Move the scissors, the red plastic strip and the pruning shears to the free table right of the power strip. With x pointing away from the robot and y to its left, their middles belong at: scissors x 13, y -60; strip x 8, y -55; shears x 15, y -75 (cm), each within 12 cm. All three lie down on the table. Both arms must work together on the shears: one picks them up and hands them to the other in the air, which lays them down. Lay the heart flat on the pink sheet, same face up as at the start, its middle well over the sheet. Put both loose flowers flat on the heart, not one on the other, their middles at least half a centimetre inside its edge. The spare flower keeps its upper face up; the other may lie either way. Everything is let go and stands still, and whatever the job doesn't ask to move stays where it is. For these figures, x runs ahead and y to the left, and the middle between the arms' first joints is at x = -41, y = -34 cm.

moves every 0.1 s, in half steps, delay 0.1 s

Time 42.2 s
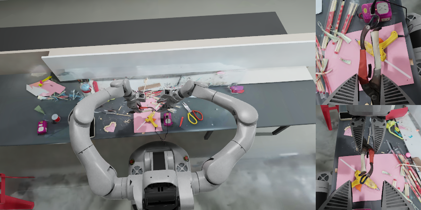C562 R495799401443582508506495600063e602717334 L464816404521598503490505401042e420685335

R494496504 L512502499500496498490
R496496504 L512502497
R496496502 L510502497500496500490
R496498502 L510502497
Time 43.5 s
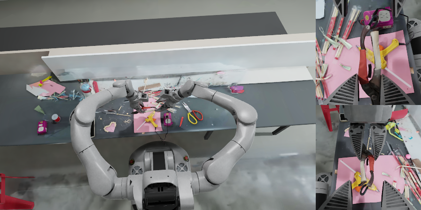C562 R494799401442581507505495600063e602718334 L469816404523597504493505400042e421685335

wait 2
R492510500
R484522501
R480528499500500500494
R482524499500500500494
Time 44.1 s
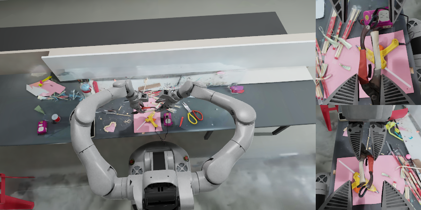C562 R493801402442581508506494600061e601718335 L469816403523597504494505400042e421685335

R484520497
R488512497
R490510498
R490508498
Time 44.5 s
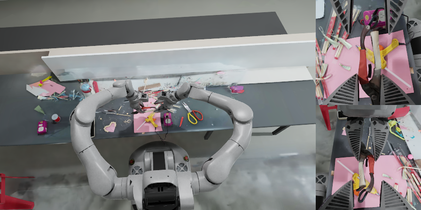C562 R490805402442581508505494600056e599720337 L469816403523597504494505400042e421685335

R490510498
R492508498
R492508498
R492508498
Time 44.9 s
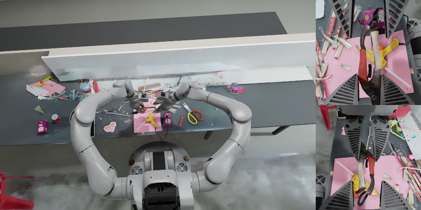C562 R489807402442581508505494600056e598721337 L469816403523597504494505400042e421685335

R494506498
R496502498498502500460
R498500498498502500460
R502502498500502500463
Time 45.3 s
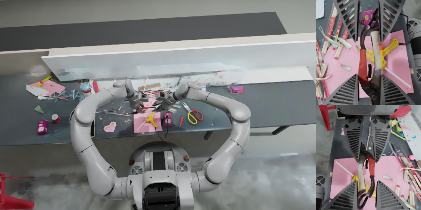C562 R488807402442581508506494600035e597721338 L469817403523597504494505400042e421685335

R502500500500500500469
R502500500500500500469
R502502500500500498469
hold
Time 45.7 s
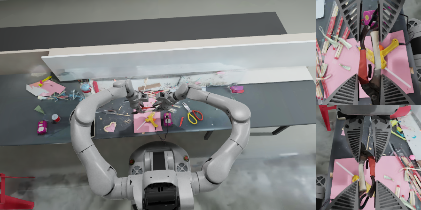C562 R488807402442581508506494600032e597721338 L469816403523597504494505400042e421685335

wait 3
L500500500500498500525
L500500500500498500525
L500500500500498500524
L498500502500500500505
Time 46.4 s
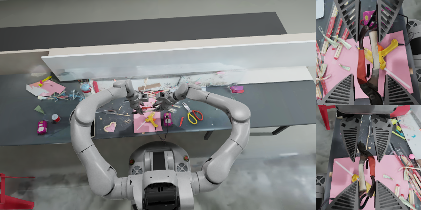C562 R488808402443581509506494600032e597721338 L469816403523597503494505400061e421685335

hold
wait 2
L488484501
L474468501
R518502499 L450466492
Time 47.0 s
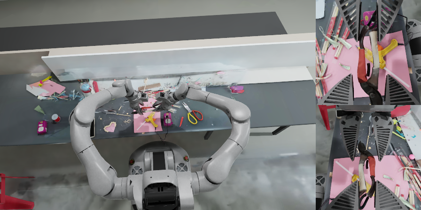C562 R488807402443581509506494600032e597721338 L469816403524597503494505400065e421685335

R534502500 L437476481
R536500504 L443482481
R548502506 L443494477
R566504507 L437506471
